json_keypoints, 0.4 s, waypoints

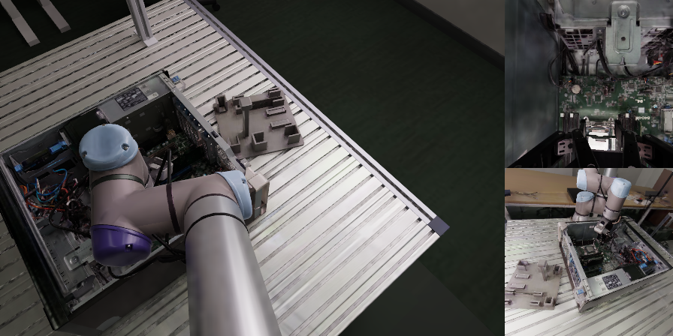R 332 -1 92, 0 1 -100, 100 0 0, 45. Camera -10 5 824, 38 -31 -87, -62 -79 1
{"arm": {"points": [332.5, -2.2, 211.8, 299.7, -1.4, 91.8, 364.9, -1.5, 91.7]}}

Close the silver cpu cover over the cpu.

{"arm": {"points": [332.2, -37.2, 208.3, 299.6, -36.5, 88.3, 364.8, -36.6, 88.3]}}
